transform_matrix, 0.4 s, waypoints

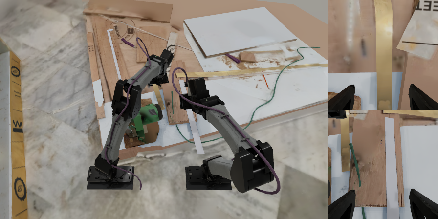R 322 -138 180, 63 10 -77, 16 -99 0, 63. L 496 27 86, 34 12 -93, 27 -96 -3, 60. Camera -150 -4 903, 49 -2 -87, 0 -100 2
right matrix: 0.764 0.157 0.626 0.322 0.119 -0.988 0.102 -0.138 0.634 -0.003 -0.773 0.180; gripper: 0.063
left matrix: 0.901 0.272 0.337 0.496 0.245 -0.962 0.120 0.027 0.357 -0.026 -0.934 0.086; gripper: 0.060

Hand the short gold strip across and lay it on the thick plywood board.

right matrix: 0.765 0.159 0.624 0.322 0.121 -0.987 0.103 -0.138 0.632 -0.003 -0.775 0.178
left matrix: 0.903 0.272 0.334 0.502 0.247 -0.962 0.115 0.032 0.353 -0.021 -0.936 0.031; gripper: 0.051
